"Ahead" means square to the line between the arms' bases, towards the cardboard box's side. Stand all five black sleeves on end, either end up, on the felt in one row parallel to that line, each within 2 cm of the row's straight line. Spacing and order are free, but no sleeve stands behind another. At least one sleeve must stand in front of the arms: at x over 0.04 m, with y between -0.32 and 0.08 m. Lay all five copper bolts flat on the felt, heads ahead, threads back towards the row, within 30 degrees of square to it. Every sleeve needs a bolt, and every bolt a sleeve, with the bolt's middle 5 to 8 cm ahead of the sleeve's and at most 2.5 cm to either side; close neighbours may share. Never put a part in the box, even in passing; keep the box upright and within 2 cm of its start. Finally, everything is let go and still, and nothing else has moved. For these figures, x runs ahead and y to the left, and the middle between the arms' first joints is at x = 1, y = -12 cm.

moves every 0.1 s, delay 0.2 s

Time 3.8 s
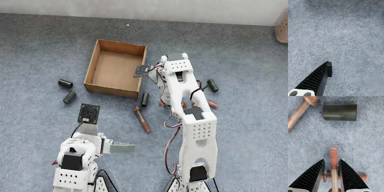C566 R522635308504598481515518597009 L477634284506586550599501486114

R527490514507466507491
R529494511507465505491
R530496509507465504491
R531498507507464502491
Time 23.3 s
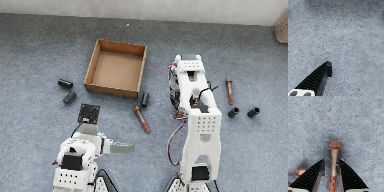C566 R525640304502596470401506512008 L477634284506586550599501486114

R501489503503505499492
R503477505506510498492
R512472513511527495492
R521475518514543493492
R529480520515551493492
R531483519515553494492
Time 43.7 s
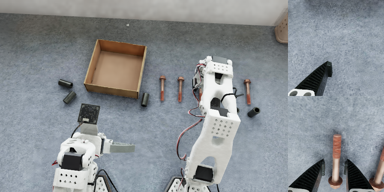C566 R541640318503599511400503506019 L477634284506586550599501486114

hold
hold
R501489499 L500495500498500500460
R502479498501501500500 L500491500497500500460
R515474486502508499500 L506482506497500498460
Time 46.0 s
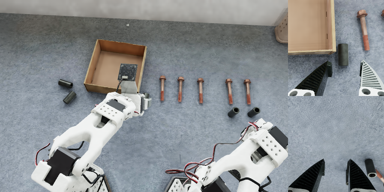C566 R563625279526595518430506571021 L502630306527584548596479482035

hold
L502506502501501500500
L505511504501502500500
L505516503
L505517502500502501500
L503515501
L502511500
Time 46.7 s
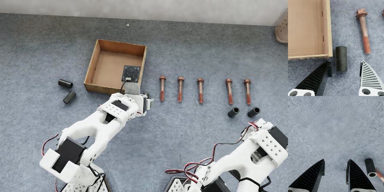C566 R563625279526595518430506571021 L504635307528583548596479480035

L503505499500502500465
L504502498500503501466
L503501499500502500478
L501501500500501500484
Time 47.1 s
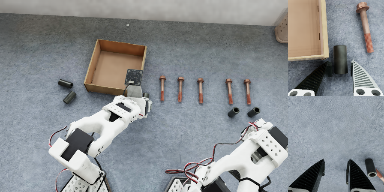C566 R563625279526595518430506571021 L505639307529583548595479479020

L500501500499500501484
L500501499499500501484
hold
hold
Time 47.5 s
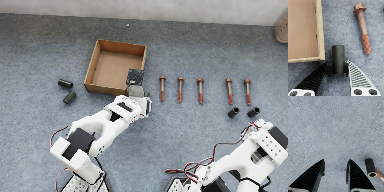C566 R563625279526595518430506571021 L506639308529583548595479478017

L498491498499496498490
L497481497498492495490
L502481493495481485490
L506489487491472476490
L511495487489470473490
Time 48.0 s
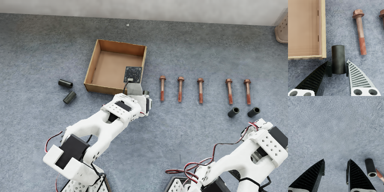C566 R563625279526595518430506571021 L506633306531582549595468493017

L514494492488469470490
L517494496486469470490
L518495498485470470490
L521496499483471469490
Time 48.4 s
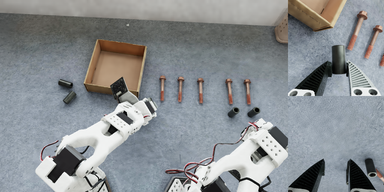C566 R563625279526595518430506571021 L510632302540578549571440537017

L523495500482472469490
L526495501481473469490
L528496501479474469490
L531496502478476470490
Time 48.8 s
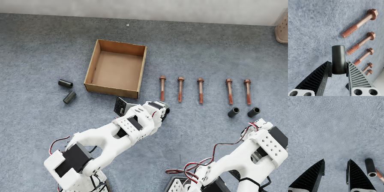C566 R563625279526595518430506571021 L520631301552570549509438578017

L533496504478477471490
L534496505480481475490
L533497505482484478490
L526503504485488483490
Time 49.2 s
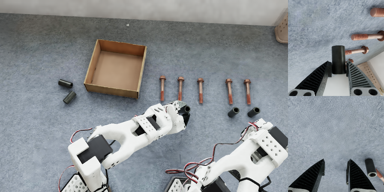C566 R563625279526595518430506572021 L533631302562563546461473588017

L520508503489491488490
L510510501494495494490
L505508501500499497490
L502505500500500499515
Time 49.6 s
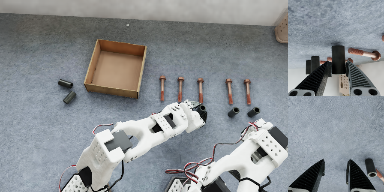C566 R563625279526595518430506572021 L541634303566560545447496585017

L501501498500501500515
L500502498499500500513
hold
hold
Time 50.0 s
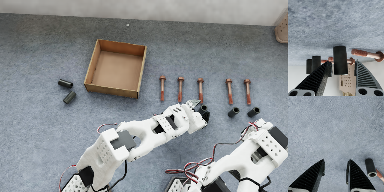C566 R563625279526595518430506572021 L542634303568558545447496585030

hold
L499489500
L499477500
L486471514495491501500
L472476526489482502500
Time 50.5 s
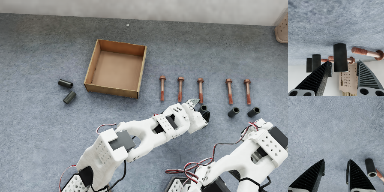C566 R563625279526595518430506572021 L542630303568558545447496585031

L457480538486473501500
L450484539484469501500
L443489537483466500500
L442490533484465499500
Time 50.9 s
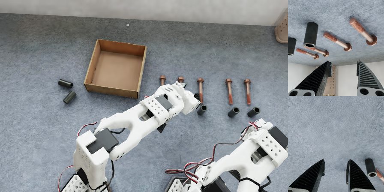C566 R563625279526595518430506572021 L530625312552570550426508567031

L439494526484464498500
L437495522485464497500
L435500514483463497500
L434500510484461496500
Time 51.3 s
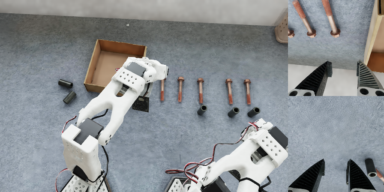C566 R563625279526595518430506572021 L503621326523583550403520512031

L434502503484460496500
L433503498484459495500
L435507491485459495500
L437511486485458494500
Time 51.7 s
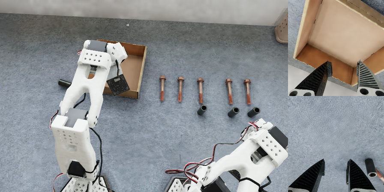C566 R563625279526595518430506572021 L479622328505592538412522459031

L444515482486461494500
L451517481488465495500
L469515485491477496500
L483512491494487497500
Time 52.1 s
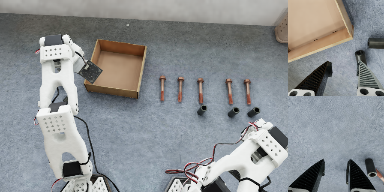C566 R563625279526595518430506572021 L455627322496598518451514414031

L492506496497494499500
L495502498
L498499499
L498499499
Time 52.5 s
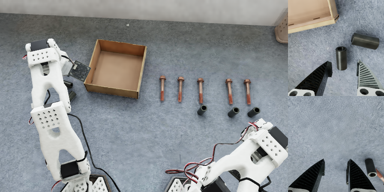C566 R563625279526595518430506572021 L449631319497599510466508406031

L497499498
L498500498
L498500499
hold
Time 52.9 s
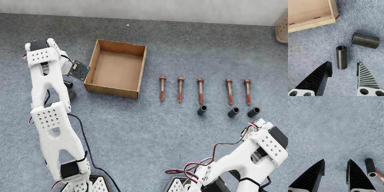C566 R563625279526595518430506572021 L449631319497599510466508406031

hold
hold
hold
L502507500499501500500
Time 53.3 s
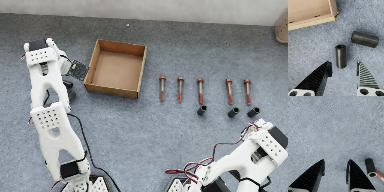C566 R563625279526595518430506572021 L449631319497599510467508406031

L504513501499502500500
L504517502
L503519503
L503516502
L503512501
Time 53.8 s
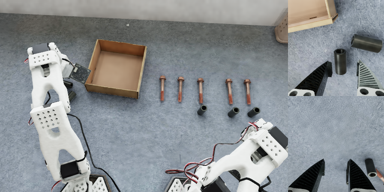C566 R563625279526595518430506572021 L448636319497600509467508406031

L501504500500501500469
L499500497500500500469
L499500498500499500481
L501500499500500500484
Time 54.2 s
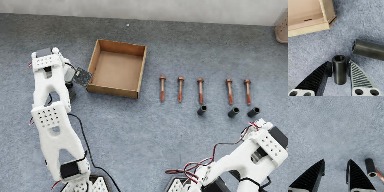C566 R563625279526595518430506572021 L449639319497600509467507406017

L500500500501500500484
L500501500500500500484
hold
hold
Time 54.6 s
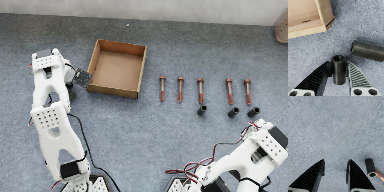C566 R563625279526595518430506572021 L449639319497600509467507406017

L500486500501500500490
L499472498502500501490
L506466496506512503490
L513467494508525505490
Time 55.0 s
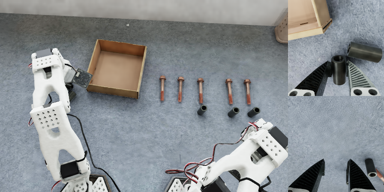C566 R563625279526595518430506572021 L449636318498600507467506406017

L523479487507537507490
L528484486510544510490
L529489484509548512490
L529492484509551514490
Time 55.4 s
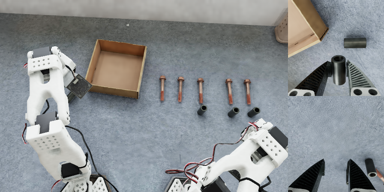C566 R563625279526595518430506572021 L454626314495598520434512426017

L528493488511551515490
L526493491512550516490
L526494494513550518490
L525494496513550519490
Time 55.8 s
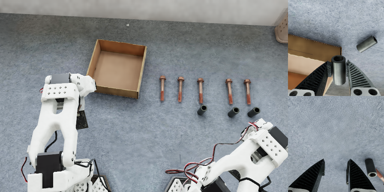C566 R563625279526595518430506572021 L466622308498592539400498500017

L525495497514549520490
L526495498516548521490
L528495497517547522490
L528495497518546522490
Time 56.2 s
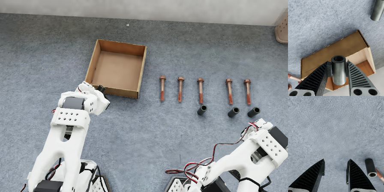C566 R563625279526595518430506572021 L475621306506584554423470556017

L528496497520545523490
L528497497522544524490
L529497496524543525490
L529498495525541525490
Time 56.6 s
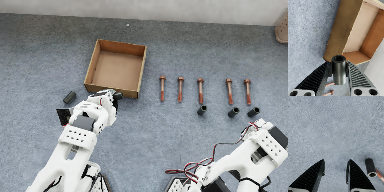C566 R563625279526595518430506572021 L487619305522571567495432573017

L530499494527540525490
L531501494528539526490
L533504495529537525490
L533507495530534525490
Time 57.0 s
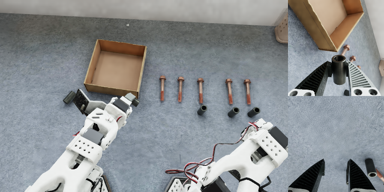C566 R563625279526595518430506572021 L498619303538556573550421534017

L534508496530531523490
L534510498529527521490
L536510500530525518490
L538510502531523516490
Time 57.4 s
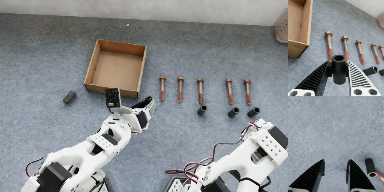C566 R563625279526595518430506572021 L512624301558541571579448466017

L537511501530520514490
L536511500529518512490
L527512498521513508490
L519512498515508504490
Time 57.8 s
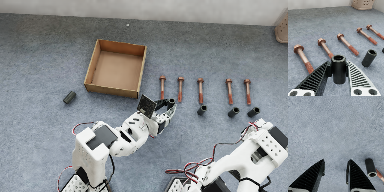C566 R563625279526595518430506572021 L526630302570528565570489429017

L510510499508504502490
L506507499504502500490
L502502502502500499515
L499499504501499499515
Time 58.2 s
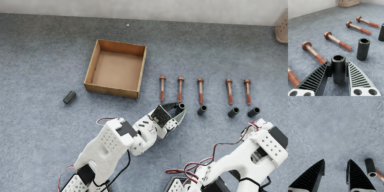C566 R563625279526595518430506572021 L530635301574524563565500424017

L499500503501499500513
hold
hold
hold
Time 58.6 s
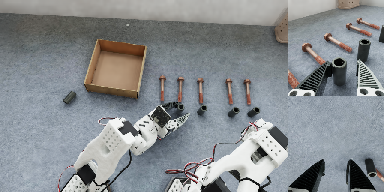C566 R563625279526595518430505572021 L530635302574522564565500424031

hold
hold
hold
L499491501500499500500
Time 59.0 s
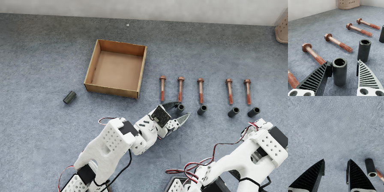C566 R563625279526595518430505572021 L530635302574522564565500424031

L498483502498499500500
L487478509488492497500
L476479515478485494500
L466479519473478491500
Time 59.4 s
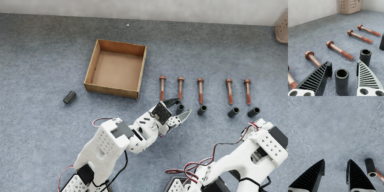C566 R563625279526595518430505572021 L528629304571524566569495428031

L462480519470475488500
L458485519469470485500
L455488517469467483500
L454492514470464482500
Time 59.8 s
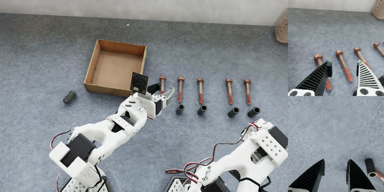C566 R563625279526595518430506572021 L515622312553542574584462460031

L454491513473462481500
L454495508475460480500
L454496505477458480500
L455499501479458481500
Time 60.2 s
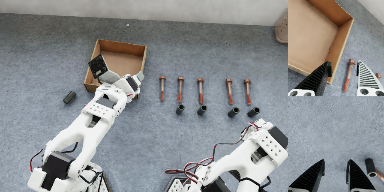C566 R563625279526595518430505572021 L493620318523568570568437538031

L456500499481457481500
L457504494481455481500
L458506491482455482500
L460510487484454483500
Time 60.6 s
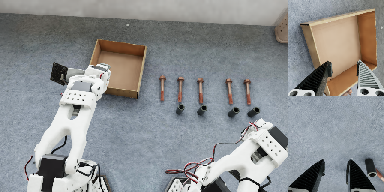C566 R563625279526595518430505572021 L477619318505581558518442579031

L462512485485454484500
L467515483486457486500
L471516483488460488500
L480515487491472492500
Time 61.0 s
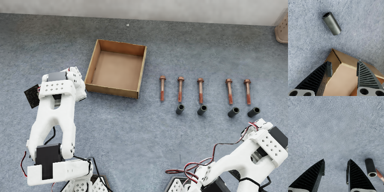C566 R563625279526595518430505572021 L460624313494593537450465579031

L488513492494482495500
L495507496497492497500
L499502499
hold
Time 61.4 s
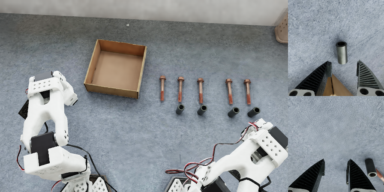C566 R563625279526595518430505572021 L452630309493597522421481558031

hold
L499507500500499500500
L498513500500498500500
L498519499
L498522499498498499500
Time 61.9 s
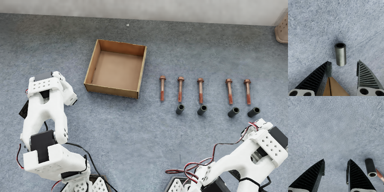C566 R563625279526595518430505572021 L452632310492597524421479558031

L499517499
L499512499
L498506500500498500470
L497503500499498499470
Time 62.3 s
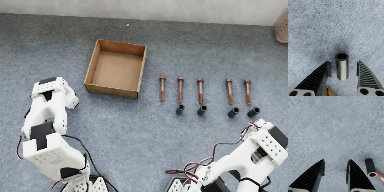C566 R563625279526595518430505572021 L451638310492597523420480557031

L497501501500498500481
L499502499499499500484
L500502498499499499484
L500502498499499499484
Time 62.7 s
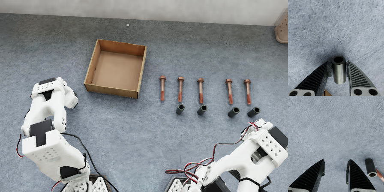C566 R563625279526595518430505572021 L450639311492597523420480556017

L500502497
L500502498
L500502498
hold
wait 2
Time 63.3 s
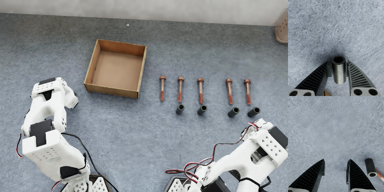C566 R563625279526595518430505572021 L450639311492597523419480556017

L506490498501506501490
L512481497503512503490
L526481496509530508490
L537486498514545513490
L540493497515550516490
L539493498517550518490
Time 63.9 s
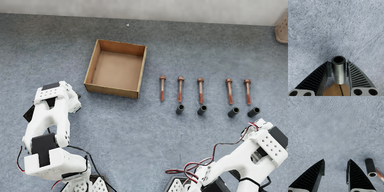C566 R563625279526595518430505572021 L458634308493594533446468578017

L539493499519550519490
L539493499520549520490
L538493499522548521490
L539493499523547522490
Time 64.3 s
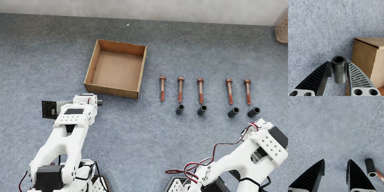C566 R563625279526595518430505572021 L473633306503582557519443580017

L540493497525545522490
L541493496527544522490
L540495494528541522490
L540497493529538521490
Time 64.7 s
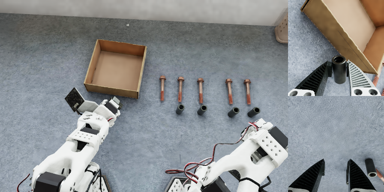C566 R563625279526595518430505572021 L489630306524562575576440525017

L542496494531536520490
L545496495533535520490
L545495498534530515490
L543497498531525512490
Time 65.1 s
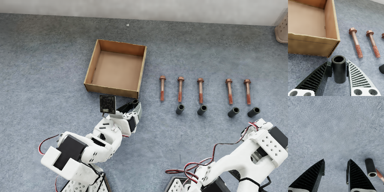C566 R563625279526595518430505572021 L504631303549541577587471460017

L531502498522517507490
L519506498514510502490
L510506499507505500490
L507502499504503499490
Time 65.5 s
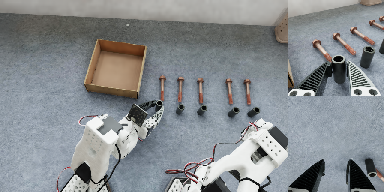C566 R563625279526595518430505572021 L515633302563527573577496436017

L503500501503501499514
L500498503502499500514
L500498501501500500513
L502496501
